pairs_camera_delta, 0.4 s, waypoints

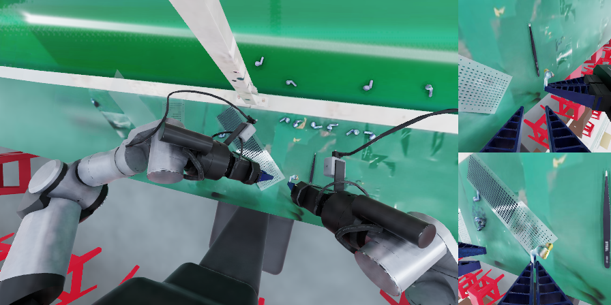R 174 88 566, -31 -27 91, 90 24 37, 5. L 104 60 551, 83 20 53, 47 27 -84, 29. Camera 686, -24 3 -97

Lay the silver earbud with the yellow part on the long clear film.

R: position x=-43 y=+2 z=+1 rotation rx=+4.6 ry=-7.6 rz=-10.6 grip=-5 | L: position x=+3 y=-1 z=+0 rotation rx=-0.6 ry=+0.0 rz=+0.6 grip=-1
